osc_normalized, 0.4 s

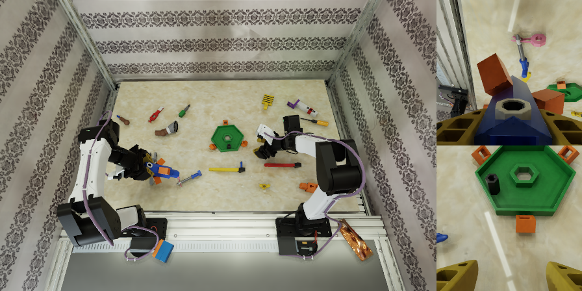R 327 -161 61, 28 70 -66, 91 -41 -4, 54. L 171 248 187, 2 -55 -84, 97 20 -11, 38. Camera -173 -11 966, 49 2 -87, 0 -100 -2

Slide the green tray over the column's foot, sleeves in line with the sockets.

[0.005, -0.001, -0.002, 0.003, 0.000, -0.001, -0.16, 0.000, 0.000, 0.000, 0.000, 0.000, 0.000, 1.00]
